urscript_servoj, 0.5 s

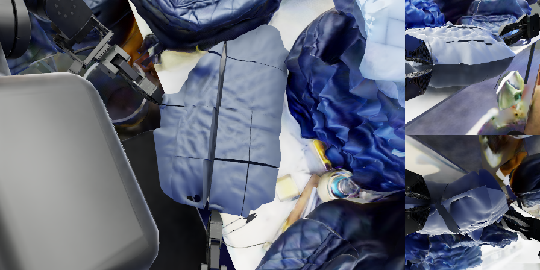R joints -11 -59 84 -96 61 2 -38, 198 -82 103, 43 86 -26, 20 18 96, 9. L joints 39 60 -18 -94 -77 -22 38, 177 218 99, 47 -80 -38, -25 30 -92, 10. Camera 179 -51 1001, 7 16 -98, 92 -38 0
servoj([-0.1863, -1.0229, 1.4647, -1.6681, 1.0581, 0.0397, -0.6638]) # right
rq_move(230) # right
servoj([0.6776, 1.0419, -0.3074, -1.6355, -1.3414, -0.3919, 0.6551]) # left
rq_move(228) # left

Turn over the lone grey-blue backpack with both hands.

servoj([-0.2403, -1.1504, 1.4373, -1.7904, 0.8782, -0.2094, -0.6451]) # right
rq_move(255) # right
servoj([1.3518, 1.3252, 0.3159, -2.0478, -0.9562, -0.3688, 0.3182]) # left
rq_move(255) # left
